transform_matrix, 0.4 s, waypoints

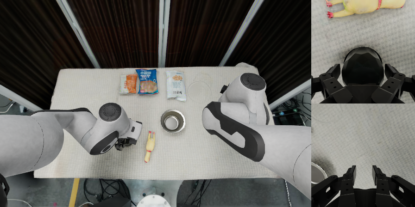R 491 -225 131, 0 -1 -100, -37 -93 1, 32. L 388 182 40, -1 -1 -100, -99 17 1, 85. Camera 205 28 878, 41 3 -91, 10 -99 1
right matrix: 0.930 -0.367 -0.004 0.491 -0.367 -0.930 -0.006 -0.225 -0.002 0.007 -1.000 0.131; gripper: 0.032
left matrix: -0.168 -0.986 -0.009 0.388 -0.986 0.168 -0.011 0.182 0.012 0.007 -1.000 0.040; gripper: 0.085

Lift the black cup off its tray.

right matrix: 0.930 -0.367 -0.004 0.491 -0.367 -0.930 -0.005 -0.225 -0.002 0.007 -1.000 0.131
left matrix: -0.173 -0.985 -0.003 0.389 -0.985 0.173 0.002 0.184 -0.001 0.004 -1.000 0.043
